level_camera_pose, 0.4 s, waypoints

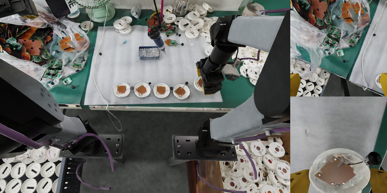R 225 505 314, 0 100 -3, 9 -3 -100, 65. L -328 246 329, -17 88 45, 92 -1 38, 93. Camera 768, 0 89 45, 100 0 0
R556626328500600497509497400065 L418561332483588545592499538093

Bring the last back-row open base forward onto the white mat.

R556630325500600498511498401051
